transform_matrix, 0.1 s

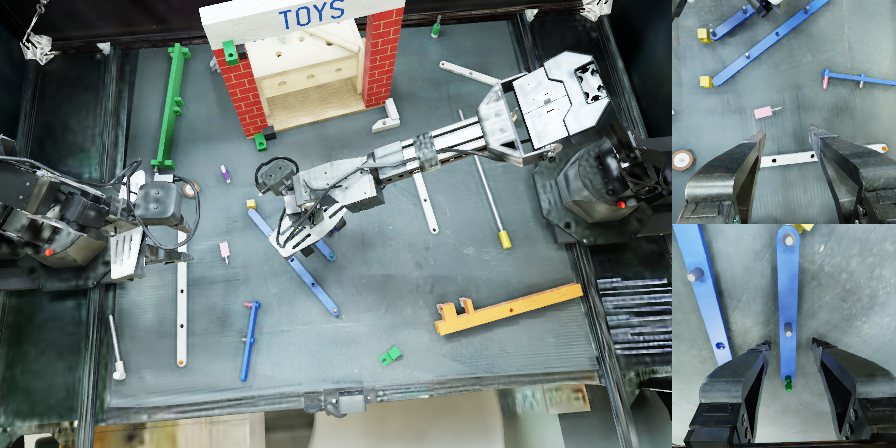R -47 32 13, 0 -1 -100, 58 -81 1, 34. L -69 237 128, -8 -53 -84, -100 3 7, 35. Camera -290 14 818, 32 -2 -95, -8 -100 -1
right matrix: 0.815 0.580 0.000 -0.047 0.580 -0.815 -0.014 0.032 -0.008 0.012 -1.000 0.013; gripper: 0.034
left matrix: 0.018 -0.997 -0.077 -0.069 -0.847 0.026 -0.531 0.237 0.531 0.074 -0.844 0.128; gripper: 0.035

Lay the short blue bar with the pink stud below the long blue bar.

right matrix: 0.813 0.583 -0.002 -0.046 0.583 -0.813 -0.002 0.032 -0.003 0.000 -1.000 0.040
left matrix: 0.108 -0.972 -0.207 -0.081 -0.784 0.045 -0.620 0.226 0.612 0.229 -0.757 0.124
